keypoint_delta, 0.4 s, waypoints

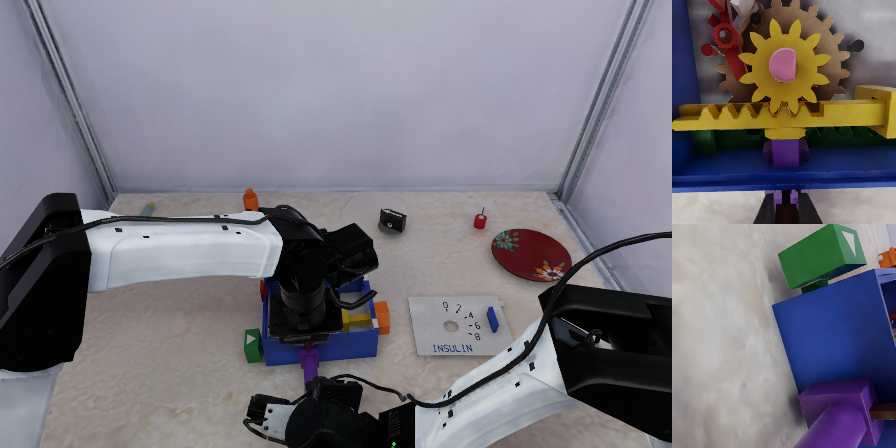R -39 619 348, -40 49 78, 22 -77 60, 0. L -46 580 417, -1 98 22, 100 -1 9, 11. Camera 665, 0 64 77, 100 0 0

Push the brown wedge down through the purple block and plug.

R500500500500500500500500500 L500509499493501498507501500
